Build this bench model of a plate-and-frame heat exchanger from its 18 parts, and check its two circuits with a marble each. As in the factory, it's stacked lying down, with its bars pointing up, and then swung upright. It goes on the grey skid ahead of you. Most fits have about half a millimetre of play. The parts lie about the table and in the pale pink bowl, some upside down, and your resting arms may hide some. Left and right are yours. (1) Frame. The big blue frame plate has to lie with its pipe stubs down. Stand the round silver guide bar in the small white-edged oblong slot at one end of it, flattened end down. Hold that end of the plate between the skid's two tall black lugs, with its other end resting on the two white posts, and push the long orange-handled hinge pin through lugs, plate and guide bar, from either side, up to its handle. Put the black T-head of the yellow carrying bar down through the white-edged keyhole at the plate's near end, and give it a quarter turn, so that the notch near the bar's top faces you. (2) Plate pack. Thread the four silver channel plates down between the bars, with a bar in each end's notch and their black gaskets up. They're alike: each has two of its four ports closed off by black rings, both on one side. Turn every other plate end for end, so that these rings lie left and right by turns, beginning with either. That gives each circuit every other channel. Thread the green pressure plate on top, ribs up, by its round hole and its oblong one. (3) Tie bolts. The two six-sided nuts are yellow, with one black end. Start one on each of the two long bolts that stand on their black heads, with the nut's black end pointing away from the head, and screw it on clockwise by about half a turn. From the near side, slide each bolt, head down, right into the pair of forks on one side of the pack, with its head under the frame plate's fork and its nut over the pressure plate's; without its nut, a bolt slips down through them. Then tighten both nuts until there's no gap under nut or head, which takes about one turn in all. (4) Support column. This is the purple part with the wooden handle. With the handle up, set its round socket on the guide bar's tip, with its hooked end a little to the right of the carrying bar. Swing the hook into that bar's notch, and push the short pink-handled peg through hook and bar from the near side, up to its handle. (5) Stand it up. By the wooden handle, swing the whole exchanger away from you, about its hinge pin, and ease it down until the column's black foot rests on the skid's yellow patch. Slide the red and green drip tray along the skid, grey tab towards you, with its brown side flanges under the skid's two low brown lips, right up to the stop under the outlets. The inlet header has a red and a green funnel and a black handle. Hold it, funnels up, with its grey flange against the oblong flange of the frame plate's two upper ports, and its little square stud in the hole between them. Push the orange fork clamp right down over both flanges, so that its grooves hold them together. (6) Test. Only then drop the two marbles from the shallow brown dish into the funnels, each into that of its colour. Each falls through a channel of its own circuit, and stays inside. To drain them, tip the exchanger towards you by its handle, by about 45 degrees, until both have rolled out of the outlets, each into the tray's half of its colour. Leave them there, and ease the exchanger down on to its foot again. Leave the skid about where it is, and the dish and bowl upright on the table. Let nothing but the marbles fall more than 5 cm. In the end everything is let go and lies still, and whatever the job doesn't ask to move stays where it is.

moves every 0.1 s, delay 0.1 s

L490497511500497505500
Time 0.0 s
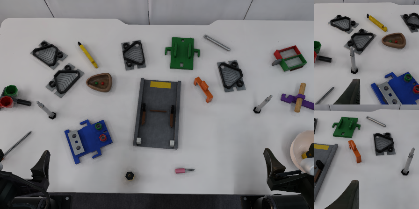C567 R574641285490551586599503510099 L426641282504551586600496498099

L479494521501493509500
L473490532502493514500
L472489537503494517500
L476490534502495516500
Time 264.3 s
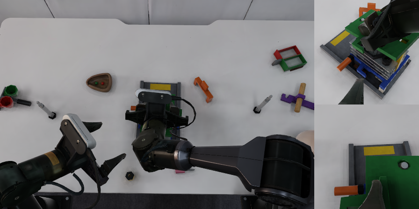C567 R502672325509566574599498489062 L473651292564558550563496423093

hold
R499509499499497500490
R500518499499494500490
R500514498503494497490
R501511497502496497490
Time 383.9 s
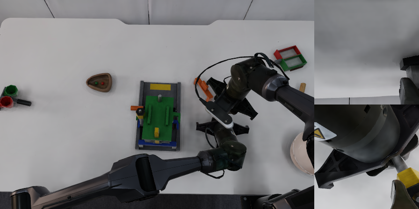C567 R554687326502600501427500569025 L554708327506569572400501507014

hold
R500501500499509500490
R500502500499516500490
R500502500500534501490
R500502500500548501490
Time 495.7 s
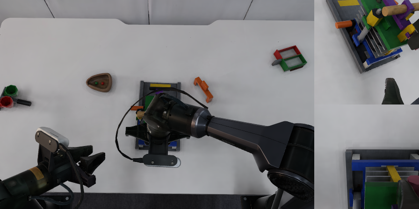C567 R501680298497600500400497503014 L463657286562560551578457455040

hold
hold
hold
hold
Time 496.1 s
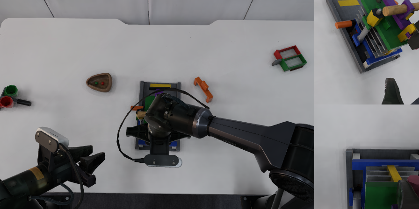C567 R502680298496600500400496501014 L463657286562560551578457455040

hold
hold
R500500500500500500516
R500500500500500500516
R500500500500500500513
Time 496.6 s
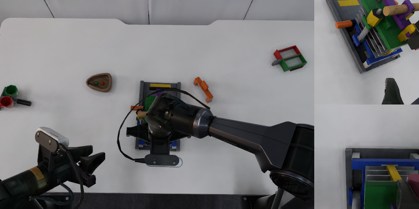C567 R501680299494600502400494500028 L463657286562560551578457455040

R501500496
R501500494
R501500495
R501500496
R501500496
R501500496
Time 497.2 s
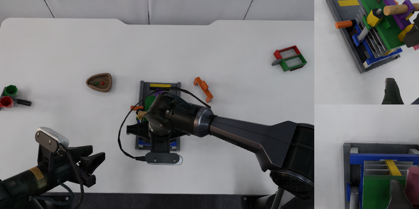C567 R501680300495600502400495500029 L463657286562560551578457455040

R500500497
hold
hold
hold
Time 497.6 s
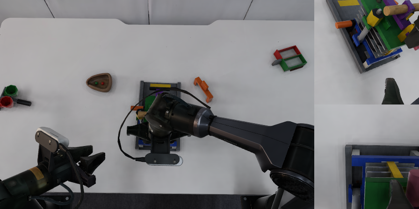C567 R502680299495600502400495501029 L463657286562560551578457455040

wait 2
R501488501504500500500
R502477501508500499500
R502468502511500499505
R503464504513500499505
R510472506507507501500
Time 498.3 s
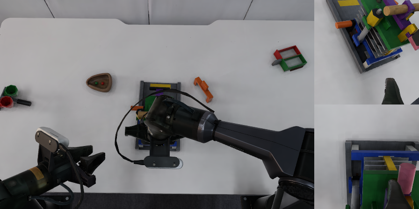C567 R501672298495599510400495500034 L463657286562560551578457455040

R516480508501514504500
R519489508495519505500
R522496507492521505500
R521500504490521506500
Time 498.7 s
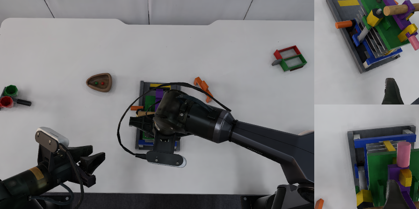C567 R505665301491599510402490517034 L463657286562560551578457455040

R520501503489521506500
R517501503489521507500
R515501504490521507500
R514500503490521508500
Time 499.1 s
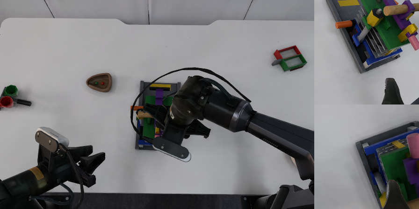C567 R511665302486599501410487541034 L463657286562560551578457455040

R513500503490520508500
R511499504490520509500
R509499505491521509500
R508498506491521510500
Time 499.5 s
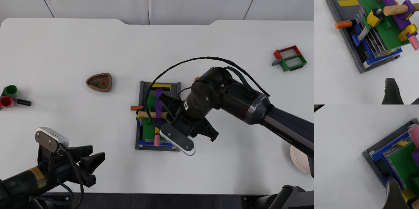C567 R515664302477597493423486562034 L463657286562560551578457455040

R507498506491521510500
R506498507492521510500
R506498508492521510500
R505497509492522511500
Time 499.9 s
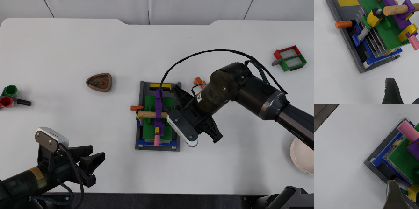C567 R517662303466593490440487579034 L463657286562560551578457455040

R505497509492522511500
R504497510492522511500
R504497512493521511500
R503497513493521511500
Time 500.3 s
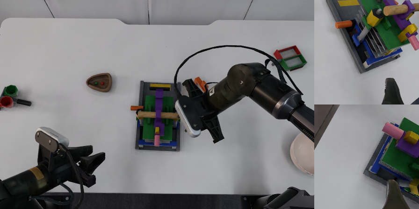C567 R518661306453588490462490592034 L463657286562560551578457455040

R503497514493522511500
R502498515493522511500
R502499517494522511500
R498504518495521511500
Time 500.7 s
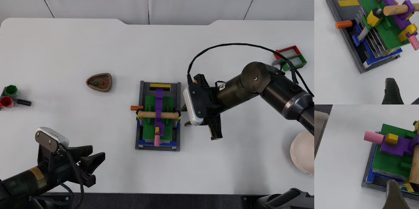C567 R518659310441581495485495599034 L463657286562560551578457455040

R495509518495520510500
R495509515497515507500
R495511510498509504500
R495513507499505501500
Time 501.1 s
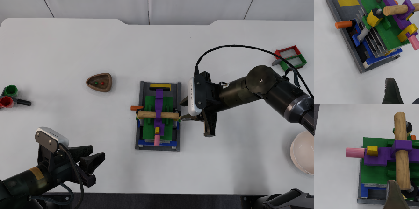C567 R516660314434575502501498600034 L463657286562560551578457455040

R495515504
R495515503
R495515502
R495514502
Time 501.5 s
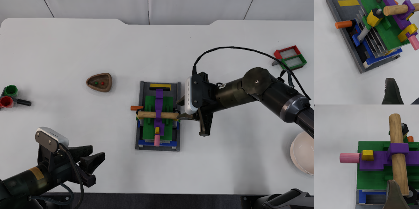C567 R514662314433574503504499600034 L463657286562560551578457455040

R495514502
R498512502
R500510502
R501509501
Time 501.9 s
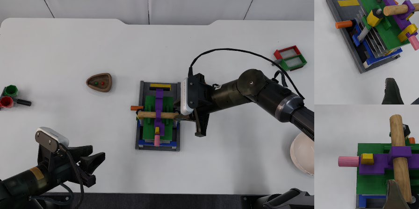C567 R513664315433574504504499600034 L463657286562560551578457455040

R501508501
R501508501
R502508501
R502507501
R501504500
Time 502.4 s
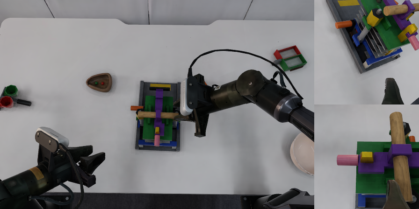C567 R513665315434575504504499600034 L463657286562560551578457455040

R500502500
hold
hold
hold
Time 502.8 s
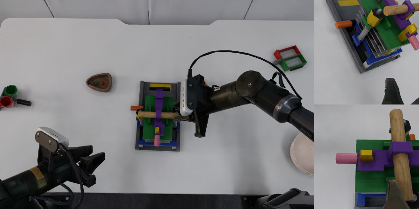C567 R513666315434575504504499600034 L463657286562560551578457455040

hold
R495506500
R491511500
R490511500
R491510500
R492508501
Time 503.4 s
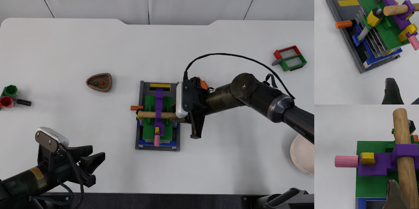C567 R510669315434575504504499600034 L463657286562560551578457455040

R493508501
R495505501
R496505501
R495505501
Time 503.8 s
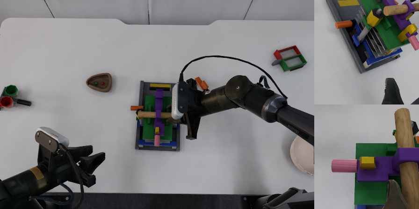C567 R508671315434575504505498600034 L463657286562560551578457455040

R494506500
R494505500
R497503500
hold
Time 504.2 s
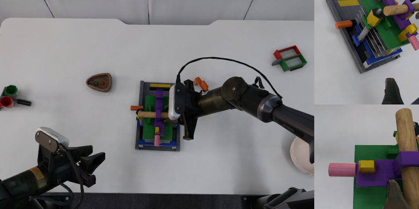C567 R506673315434575504505498600034 L463657286562560551578457455040

hold
hold
R500500500499500500466
R500500500499500500466
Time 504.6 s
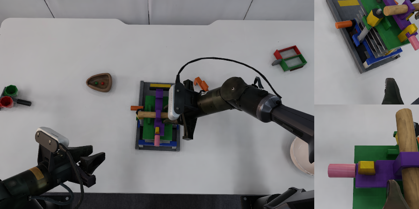C567 R506673315434575504505498600020 L463657286562560551578457455040

R500500500499500500481
R500500501500500500485
R500500501500500500485
R500500501500500500485
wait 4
R500497504
R500495508
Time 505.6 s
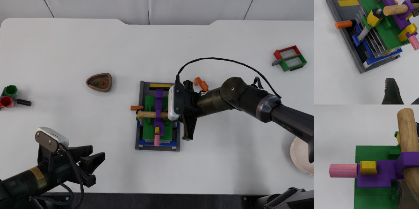C567 R506673315434575504504499600016 L463657286562560551578457455040

R501491518
R501487528
R502485540
R503483551505502501490
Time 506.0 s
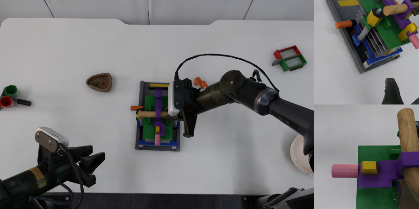C567 R506672317435576496501507600016 L463657286562560551578457455040

R503486558507502501490
R503492559507503501490
R503498555506503500490
R503504550504502500490
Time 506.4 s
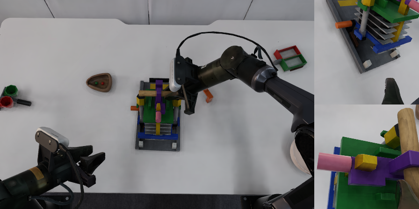C567 R507669334434575500503502600016 L463657286562560551578457455040

R503509545503501499490
R503512542
R503516538
R502518535
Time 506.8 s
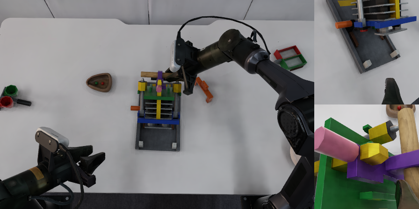C567 R508674350434575504506500600016 L463657286562560551578457455040

R501521531
R501521526
R500513515
R499509510501497501490
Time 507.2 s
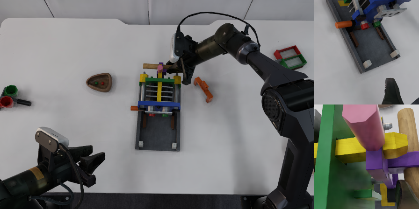C567 R509683361435576505508500600016 L463657286562560551578457455040

R499507508502497501490
R499506507502497501490
R498502505501497501490
R498500503501497501490
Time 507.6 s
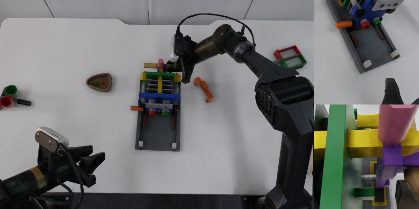C567 R509689364435576505508500600016 L463657286562560551578457455040

R498498502501497501490
R498495500502497501490
R498497501501497501490
R498499502
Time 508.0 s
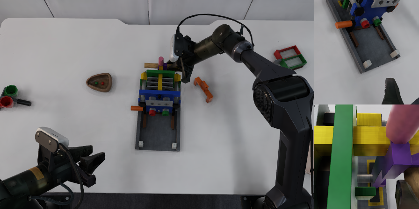C567 R509690365435576505506499600016 L463657286562560551578457455040

R498502502
R498504502
R498503502
R498502501
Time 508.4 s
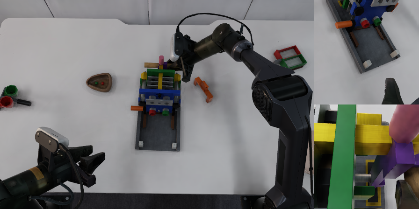C567 R509690366434575503504499600016 L463657286562560551578457455040

R498502501
R498502500
R498502501
R499502501
R499502500
R499502500
R499502500
R499502500
R499502500
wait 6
R499501500500501500517
R499501499500501500517
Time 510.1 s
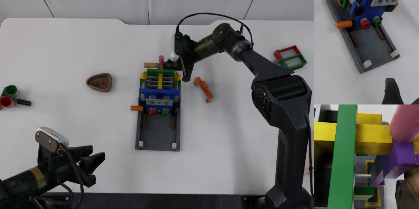C567 R509690366434575503504499600019 L463657286562560551578457455040

R500501499500501500513
R502495499
R502493498
R502493498
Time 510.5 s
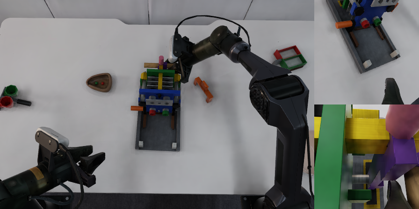C567 R508693367434575504506499600032 L463657286562560551578457455040

R502493498
R501494498
R501495499
R501497500
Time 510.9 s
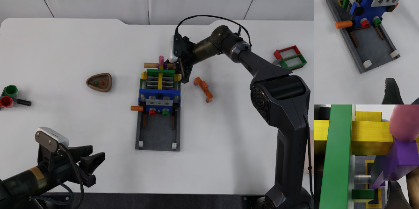C567 R508691366434575504505499600032 L463657286562560551578457455040

R501499501
hold
hold
R507492499
R514484497499499500500
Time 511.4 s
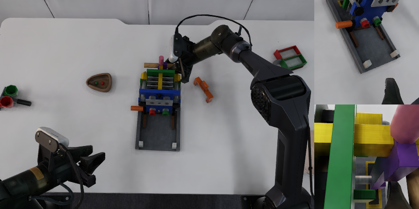C567 R509691366434575504505499600032 L463657286562560551578457455040

R521478497
R524476498
R529478498500499497500
R533479497501499495500
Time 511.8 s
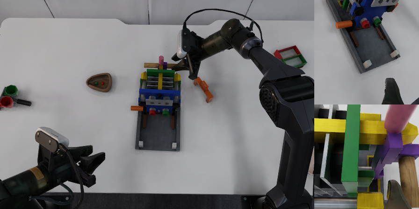C567 R516683365434575503503499600032 L463657286562560551578457455040

R539489498501498490500
R543499499502497485500
R537505499502497485500
R538507503503497484500
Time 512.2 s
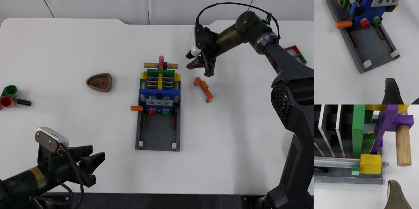C567 R529681364444583502499498600032 L463657286562560551578457455040

R540508505504497483500
R533506506503498485500
R536507507504498484500
R539507509504498483500
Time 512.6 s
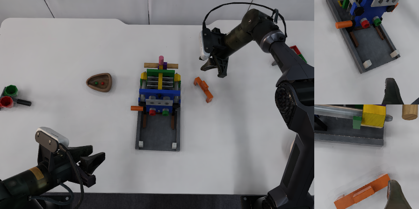C567 R540684365458591502494495600032 L463657286562560551578457455040

R533506508504498485500
R537506509504498484500
R540507510504498483500
R534505509503498485500
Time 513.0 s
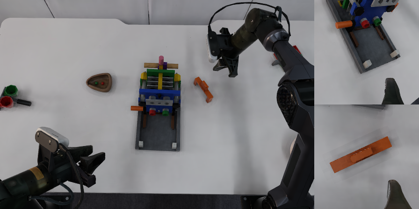C567 R551686366474597504489493599032 L463657286562560551578457455040

R537505510503498484500
R540506510503498483500
R535506508502498485500
R539507509502498483500
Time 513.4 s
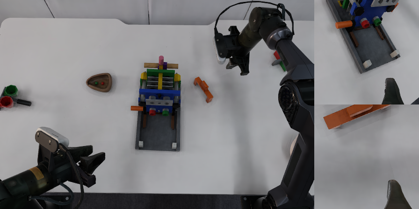C567 R563687368491599507484492598032 L463657286562560551578457455040

R542507510501498482500
R535507509501498485500
R538506510502498484500
R541505512503498482500
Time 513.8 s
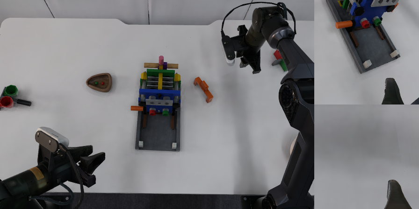C567 R574688370506599508479494598032 L463657286562560551578457455040

R535504513503498484500
R537503515503498484500
R540503517504497483500
R535502516504497485500
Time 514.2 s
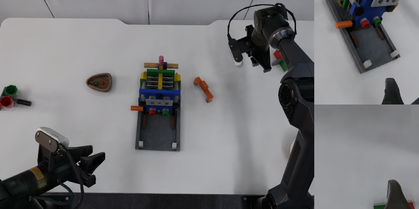C567 R586689373524597509475497597032 L463657286562560551578457455040

R537503518504496484500
R539504520504496483500
R535504519504496485500
R531509518504497488500
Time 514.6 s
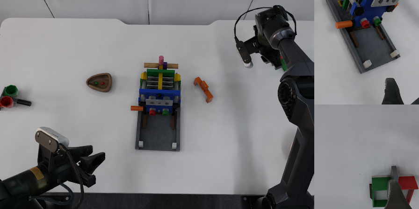C567 R598689376539591512470500595032 L463657286562560551578457455040

R526511517504497491500
R522513516504497492500
R518511514503498494500
R513511512503498496500
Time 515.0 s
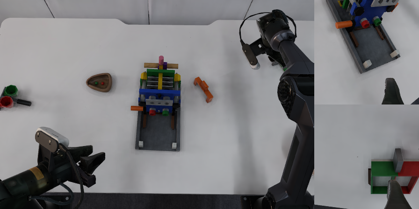C567 R606693379547587515468501595032 L463657286562560551578457455040

R509511511502499498500
R507511510503499499500
R506511510
R506510509
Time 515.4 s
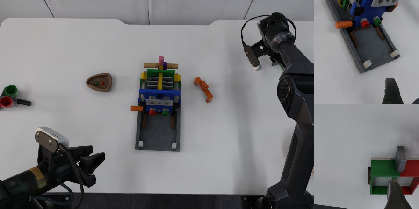C567 R608695380547587515467501595032 L463657286562560551578457455040

R505511508
R505511508
R504508507
R503506507
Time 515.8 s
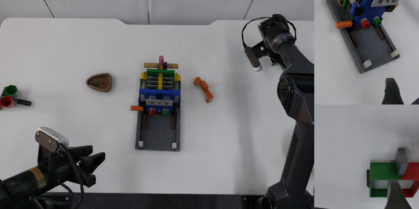C567 R609698380547587515467501595032 L463657286562560551578457455040

R502504507
R501503507
R501503507
R501503507
R501502506
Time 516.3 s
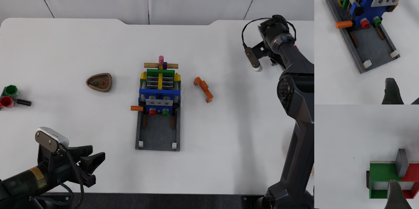C567 R610698381547586516467500594032 L463657286562560551578457455040

R501501504
R500500502
hold
hold
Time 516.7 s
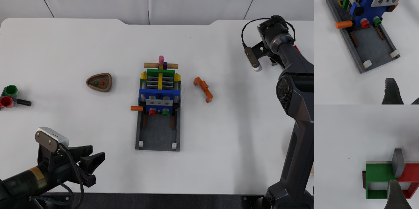C567 R610699382548586517467499594032 L463657286562560551578457455040

hold
R505509501
R509517502
R510517502
R510517502
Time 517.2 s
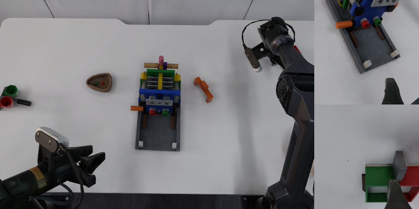C567 R612703383548586517467500594032 L463657286562560551578457455040

R509513502
R507511503
R505508502
R504507502
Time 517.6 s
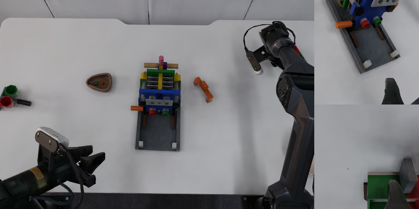C567 R614707383548586517467500594032 L463657286562560551578457455040

R504506502
R504507502
R505507501
R505508501499500499500
